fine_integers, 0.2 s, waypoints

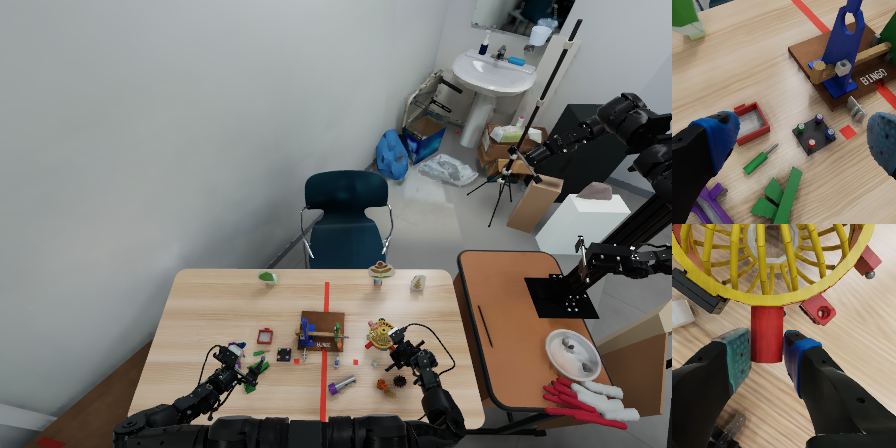R 307 -268 62, 43 29 -86, 56 -83 1, 16. L 271 205 194, 76 -47 -44, -53 -85 0, 74. Camera -68 -62 1273, 62 0 -78, -1 -100 -1
30746,-26789,6165,-27600,-8516,-7686,1551,27126,20502,19427,23505,-6676,14692,7431

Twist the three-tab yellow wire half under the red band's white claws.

31013,-27039,6282,-27587,-8494,-7698,0,27136,20521,19386,23399,-6865,14718,7460
